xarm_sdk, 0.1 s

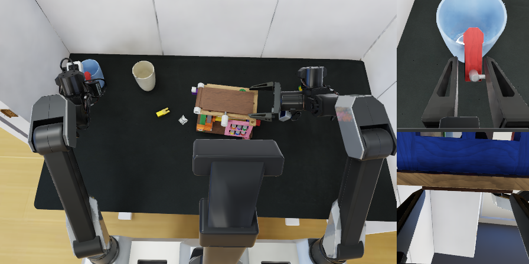R 412 -120 171, 12 96 -27, -99 12 -2, 93. L 521 440 105, 81 16 -57, 20 -98 0, 30. Camera -30 40 968, 39 1 -92, 1 -100 -1
right.set_servo_cartesian([411.8, -119.7, 171.2, -176.8, 74.4, -93.9])
right.set_gripper_position(838)
left.set_servo_cartesian([520.5, 439.5, 105.0, -179.9, -55.3, 11.3])
left.set_gripper_position(271)

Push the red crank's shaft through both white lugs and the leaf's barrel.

right.set_servo_cartesian([411.7, -119.7, 171.1, -176.9, 74.4, -94.1])
right.set_gripper_position(842)
left.set_servo_cartesian([520.5, 439.5, 105.0, -179.3, -55.0, 10.8])
left.set_gripper_position(0)
